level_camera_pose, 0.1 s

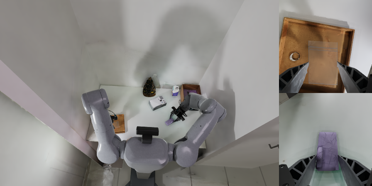R 272 1173 516, -51 80 -32, -52 0 85, 37. L -213 1144 456, 22 97 7, 29 0 -96, 54. Camera 1187, 0 83 56, 100 0 0
R568793379449580468448500585037 L447786364522597507529500404054

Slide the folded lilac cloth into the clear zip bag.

R566789378447580471452500588030 L447786364522597507529500404044
